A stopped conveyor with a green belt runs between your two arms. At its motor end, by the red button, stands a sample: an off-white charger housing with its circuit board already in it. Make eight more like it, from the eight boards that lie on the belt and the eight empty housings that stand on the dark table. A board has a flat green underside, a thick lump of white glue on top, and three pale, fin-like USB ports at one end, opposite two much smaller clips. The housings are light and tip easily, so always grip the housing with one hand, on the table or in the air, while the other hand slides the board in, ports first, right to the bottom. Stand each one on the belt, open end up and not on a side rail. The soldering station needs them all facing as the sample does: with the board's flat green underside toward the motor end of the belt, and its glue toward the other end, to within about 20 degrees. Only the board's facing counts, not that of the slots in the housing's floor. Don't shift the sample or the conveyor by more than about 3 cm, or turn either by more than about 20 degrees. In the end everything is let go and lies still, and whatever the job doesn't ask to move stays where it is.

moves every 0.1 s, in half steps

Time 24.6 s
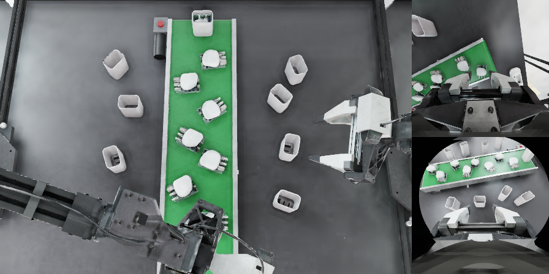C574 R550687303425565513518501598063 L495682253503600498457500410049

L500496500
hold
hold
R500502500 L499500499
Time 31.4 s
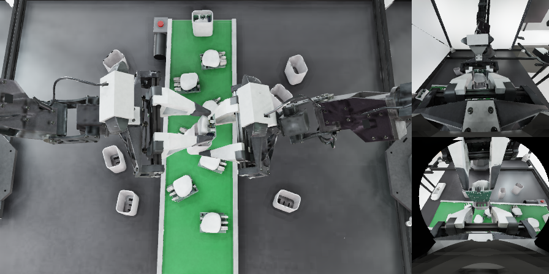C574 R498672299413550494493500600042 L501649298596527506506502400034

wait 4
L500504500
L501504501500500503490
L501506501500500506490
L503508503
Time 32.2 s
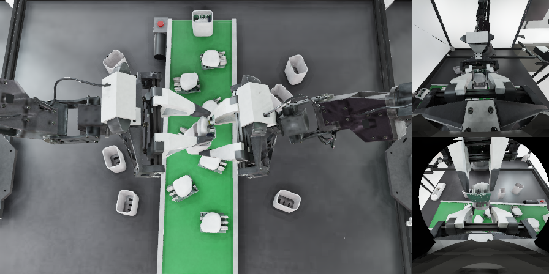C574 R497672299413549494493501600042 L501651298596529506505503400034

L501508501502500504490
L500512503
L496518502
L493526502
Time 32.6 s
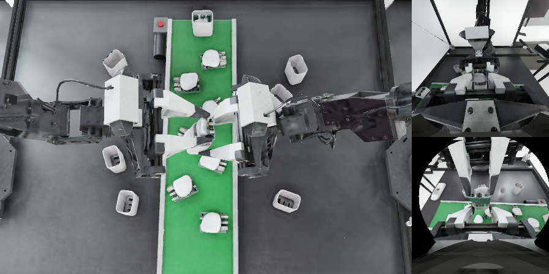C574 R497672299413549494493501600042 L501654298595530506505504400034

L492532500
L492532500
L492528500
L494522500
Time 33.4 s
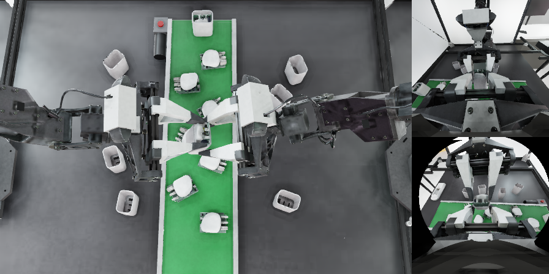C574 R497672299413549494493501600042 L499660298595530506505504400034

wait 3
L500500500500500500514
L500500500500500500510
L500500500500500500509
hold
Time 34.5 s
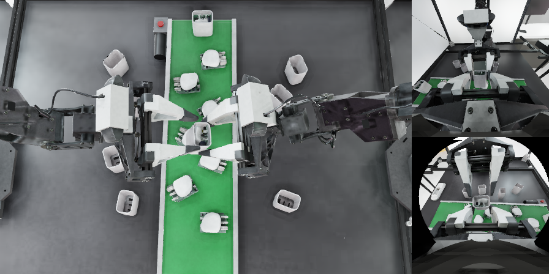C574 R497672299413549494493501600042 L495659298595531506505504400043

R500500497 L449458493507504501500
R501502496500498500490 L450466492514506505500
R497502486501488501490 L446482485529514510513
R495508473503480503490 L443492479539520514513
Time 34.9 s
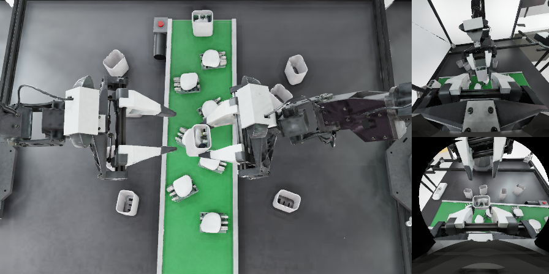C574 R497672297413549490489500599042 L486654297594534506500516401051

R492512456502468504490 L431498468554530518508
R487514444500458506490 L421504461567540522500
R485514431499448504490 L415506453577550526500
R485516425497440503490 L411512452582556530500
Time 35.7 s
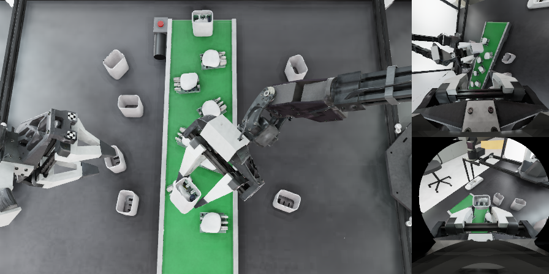C574 R492677273439547436429503570042 L459657287576564493436574480056

R491520422517422491490 L445520448570584536500
R491520420524420489490 L453516450570588536500
R491518420532422489490 L462518453565594539500
R491516422538426492490 L468522453562598545500
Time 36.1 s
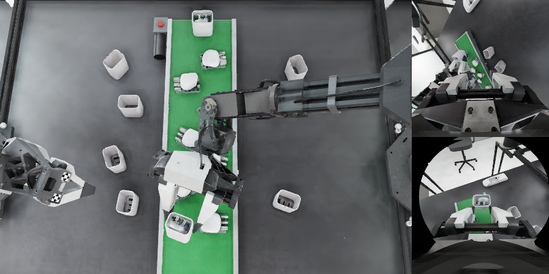C574 R490681261477560423405502530042 L451660280553584489430551551056

R492518435537440493490 L476522453555602549500
R493518446532454498490 L480524451551604551500
R493524461523472499490 L487522455541596550500
R492528471513486501490 L492522459534588549500
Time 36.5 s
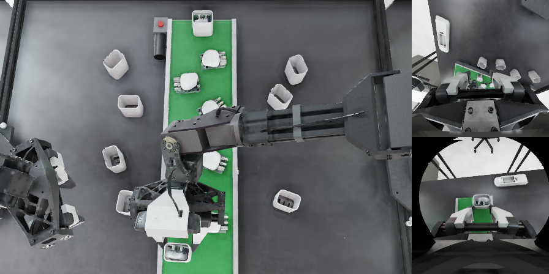C574 R490686253499573432400503504042 L450664273519598494470511595056

R494530478506496503490 L496516469524570539500
R495530482 L499512475516554532500
R497524483 L500506483509534522500
R498522482 L500502486508522515500
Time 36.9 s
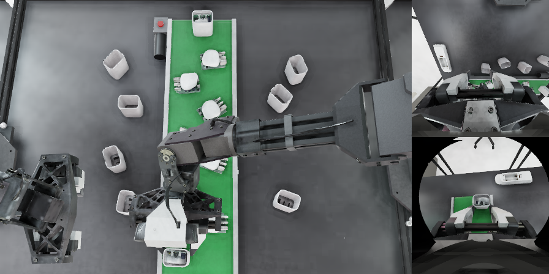C574 R489691252499575434400502504042 L451667269501600501499499600056

R501514484 L500498492503512508500
R502506486 L498496493502506504500
R503498489 L497496494
R503498489 L498494496
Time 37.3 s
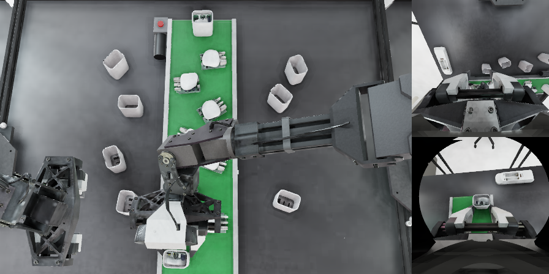C574 R489693251499575434400502504042 L451667268499600501502499600056

R503496489 L500494494
R503496491 L500494494
R504496493 L498498496
R503496494
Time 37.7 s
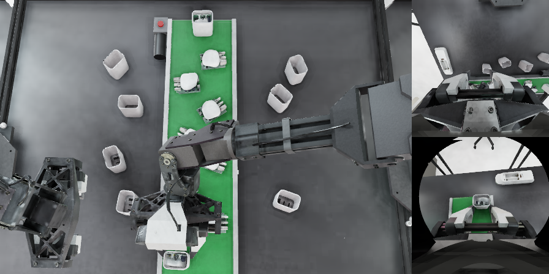C574 R489693251499574433400502504042 L451667268498600502503498600056

R503496494
R503496494
R503496494
R501498496
R501496496
R500496497
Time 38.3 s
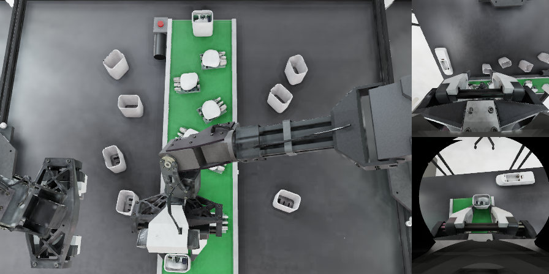C574 R489693250499574433400502503042 L451667268498600502503498600056

R499496504
R496496507
R495498511
R496498510
R497498506500500500516
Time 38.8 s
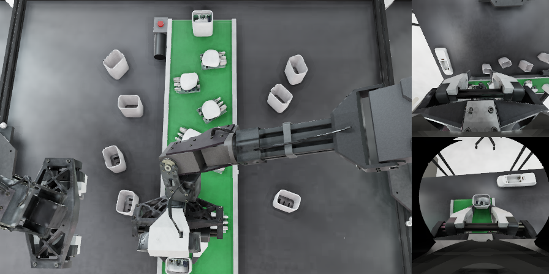C574 R490693249500574433400502502042 L451667268498600502503498600056

R503500497500498500516
R493474499500500506514
R486450503502500510500
R488432510500500508500
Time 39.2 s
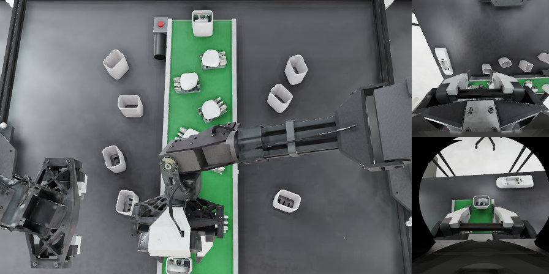C574 R490689249499575433400500501057 L451667268498600502503498600056

R489428517499502507500
R531430532499504499500 L520502499501498501500
R566430546498508496500 L540506499502498504500
R638450567497516489506 L582518500502496507500
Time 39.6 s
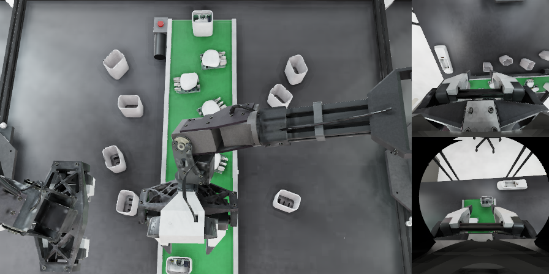C574 R498677254498574433400501504058 L455668266497600502503498600056

R689474579495522487506 L619524505502496507500
R695502585494530492500 L642528510502496504500
R679522584496536496500 L647530510
R638544578499538501500 L647532507499500499500
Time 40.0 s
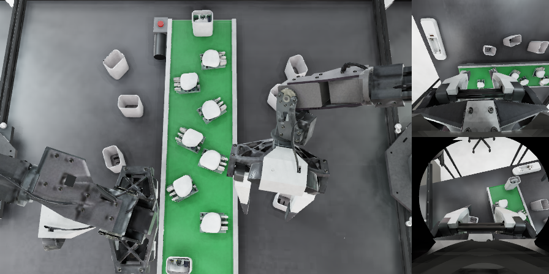C574 R530675269487573432402502521062 L480673266494600503502497600056

R604558576500540503500 L646534509497500494500
R563566559500532500500 L616534508495500490500
R537568543500524497500 L588534512497500489500
R518560519498512496500 L550526508498500490500
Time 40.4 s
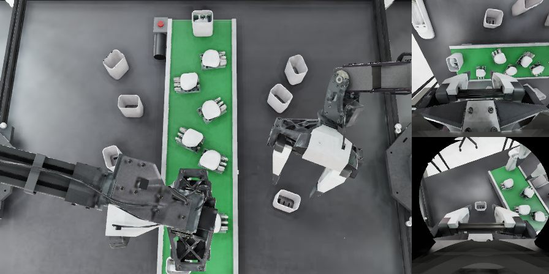C574 R540683280472573437407497538062 L498681267498600502503498600056

R509552508497506494500 L523520508498500490500
R507540501497502492500 L509508508498500493500
R507530498497502492500 L500502508
R507524498497502492500 L496500510
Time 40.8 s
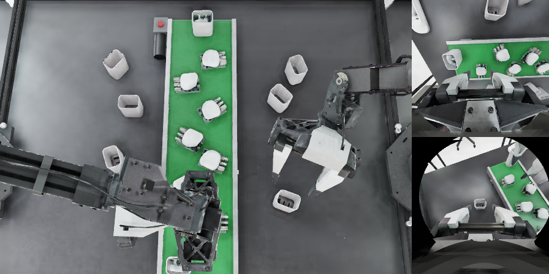C574 R540686280471573438408497539062 L501683266501600501503499600056

R507522498496502493500 L496498510
R508522497497500492500 L496498510
R507522498497500492500 L496498510
R504514498497500494500 L496498510
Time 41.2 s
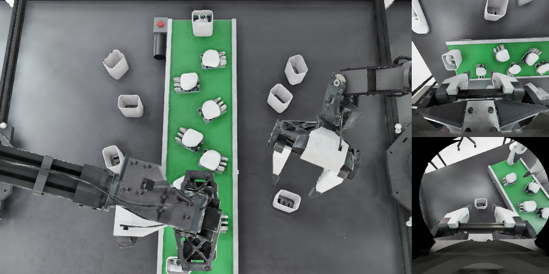C574 R541688280473573437408499539062 L500683266501600501504499600056

R503510500 L497496509
R503504500 L499494507
L499494501
L500492500
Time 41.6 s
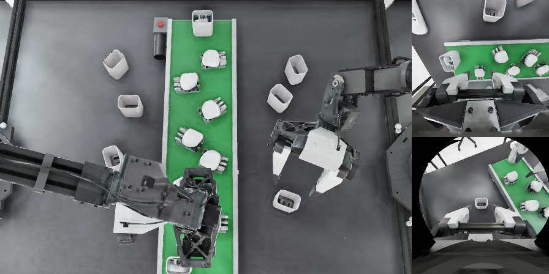C574 R541689280473573437408500539062 L500684268500600501503499600056

L501490499
L501490499
L501492499
L500496500
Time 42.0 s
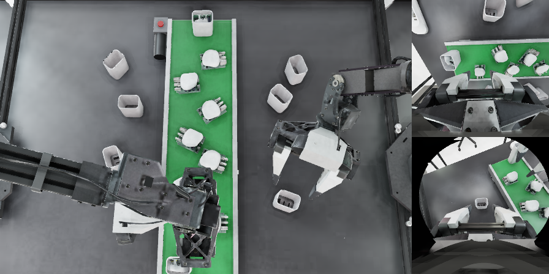C574 R541689280473573437408500539062 L500683267501600501503499600056

hold
hold
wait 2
R500506497 L500506500
R497512494 L500510500
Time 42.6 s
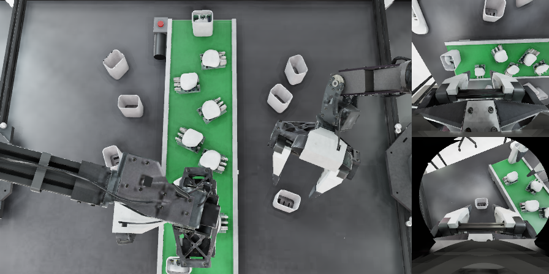C574 R541689280473572437408500539062 L500683267501600501503499600056

R497528489500496500500 L501522499500500503500
R495540485 L503538500
R497548477500494497500 L503548500500500506500
R495550476500492497500 L501558499500500508500
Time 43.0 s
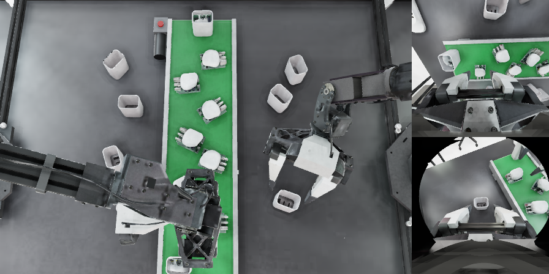C574 R540696278475572436407501537062 L501686267501600501503499600056

R498540479500492497500 L500552500500500508500
R497526486 L500542500502500507500
R497512492 L501528501
R496504496 L501522501
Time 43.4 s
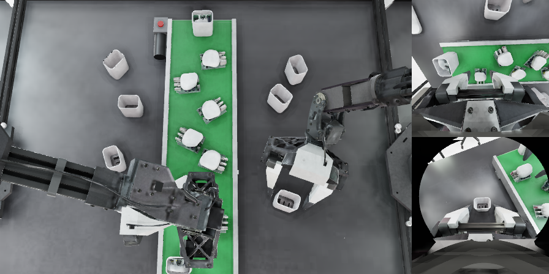C574 R540701276477573435407502535062 L500690267499600501503499600056

R497502497 L503518500
R497500497 L503518500
R496498496 L503516500
R497498497 L503516500
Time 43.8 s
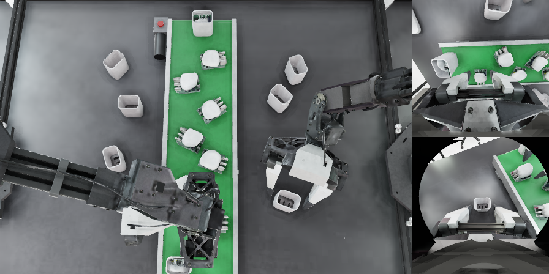C574 R540701276477573435406502535062 L500692267498600501503499600056

R497500497 L503510500
R497498500 L503504500
hold
hold
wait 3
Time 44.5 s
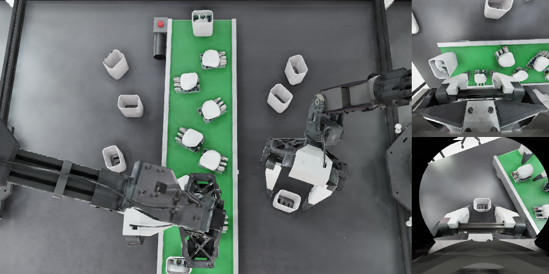C574 R540701276477573435406502535062 L501692267497600501503499600056

R500500500500500500460 L500500500500500500460
R500500500500500500460 L500500500500500500460
R492482503502500504460 L507476498498500496460
R485464505503500508460 L514452497498500490467
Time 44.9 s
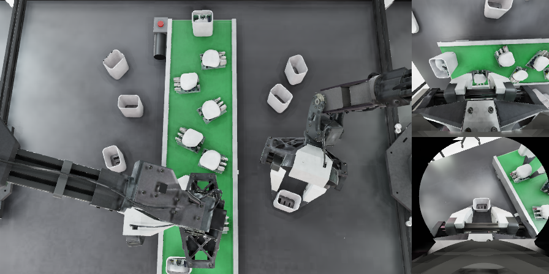C574 R539700276477573436406500535042 L501692267498600501503499600034

R487444505502500507460 L511438497497500492467
R494436500500500506460 L507428498497500492467
R497432500499500504490 L504422501497496492490
R496430502499504504490 L503424503497492492490
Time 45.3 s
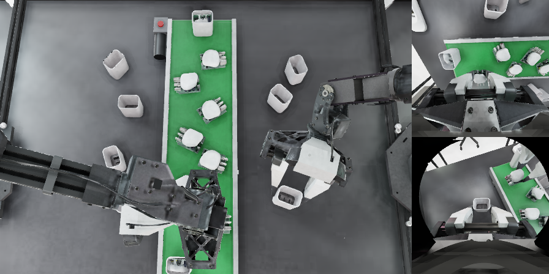C574 R538689276474572436406497535042 L502684267500600501503499600034

R489444506497512506490 L503432508497480489490
R485460510493520507490 L502444513495468485490
R472474518489532509490 L499452521491446478490
R463486525485542510490 L495462528487432474490
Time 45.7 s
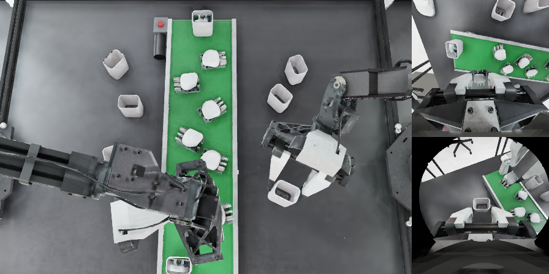C574 R534682277463568437411494546042 L502676270509600498478504597034

R454488531485550513490 L497460535479414467490
R450490533485554513490 L498456540473404464490
R449490534486554512490 L498452542465396461490
R447490535488552510490 L496452543459396459490
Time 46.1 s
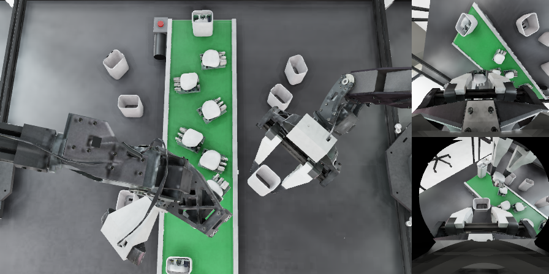C574 R524680283439560447430492571042 L500671277532595494429528565034

R446488534490548510490 L498448542452398458490
R446484531490546510490 L501444542446400455490
R446486531490544507490 L500444544439402456490
R444488533489544506490 L501442542435406455490
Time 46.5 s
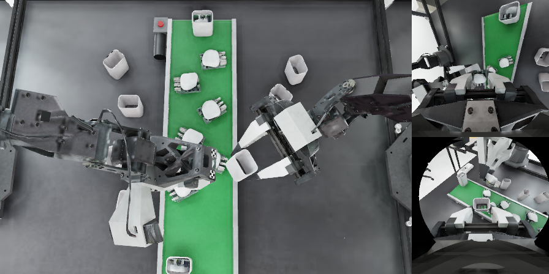C574 R514677289423553464453492588042 L499663284559581494419559497034

R443486534490542505490 L500442544429412455490
R440484534490542505490 L501442542425418454490
R442484536490540502490 L500444544419424454490
R442482533489538500490 L500444544417428451490
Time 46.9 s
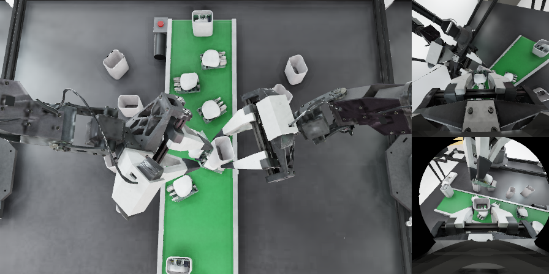C574 R505674294416550481475496597042 L499655291580559497454558433034

R450486530489532500490 L500446544415434453490
R457488525489526500490 L500448541417442454490
R471492519492518500490 L498454534427454461490
R478492515496512502490 L498462531437464465490
